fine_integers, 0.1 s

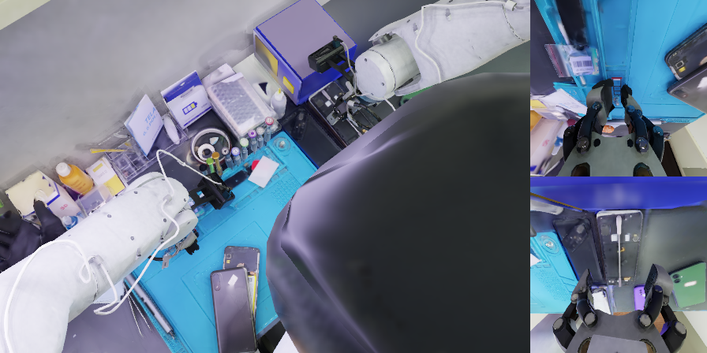R 377 -342 60, 20 -1 -98, -5 -100 0, 96. L 377 95 23, 0 0 -100, -100 -1 0, 11. Camera 159 64 906, 24 -19 -95, -63 -78 0
37740,-34169,5973,31176,-703,3201,9570,37692,9473,2271,22348,-22069,83,1142

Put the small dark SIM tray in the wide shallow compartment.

37738,-34141,5972,31176,-701,3205,9569,37773,9404,1844,22350,-22083,67,2442
